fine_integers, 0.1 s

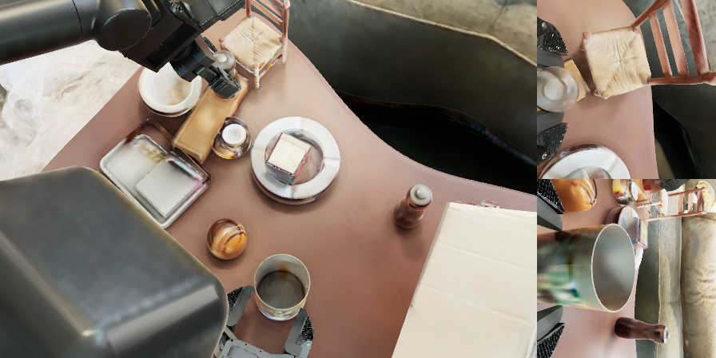R 259 -44 54, 94 8 -34, 9 -100 0, 81. L 545 221 104, 37 -22 -90, -50 -86 0, 42. Camera 86 -119 1135, 30 16 -94, 48 -88 0
25936,-4384,5415,-25229,-1098,-17785,8079,54550,22076,10410,28535,-7696,6421,4196

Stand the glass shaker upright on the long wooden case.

25962,-4600,5235,-25341,-1154,-17733,6502,54305,22098,9955,28556,-7689,6321,2621
